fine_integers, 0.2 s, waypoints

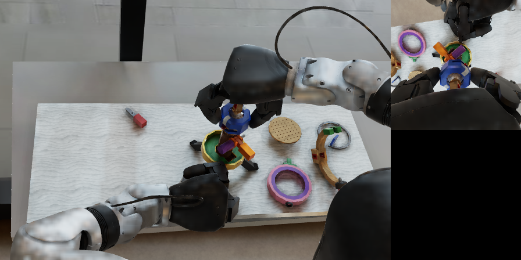R 338 22 202, -1 0 -100, 10 99 0, 43, tips -22 72 125, -21 123 117, -53 60 56. L 298 41 75, 80 -33 -49, -40 -92 -3, 10, tips 1 74 125, 0 91 128, 42 40 58. Camera -135 202 780, 61 -16 -78, -8 -99 14
33776,2214,20238,-1591,-31245,-67,4300,-2223,7240,12531,-2084,12327,11715,-5335,5990,5646,29839,4081,7503,25138,-5386,14703,987,71,7409,12506,-17,9068,12812,4234,4037,5843

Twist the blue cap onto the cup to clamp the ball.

33774,2211,19966,-1588,-31250,-22,0,-2224,7238,12529,-2095,12363,11721,-5334,5990,5639,29828,4083,7488,25139,-5387,14702,0,73,7400,12508,-13,9083,12818,4234,4038,5841
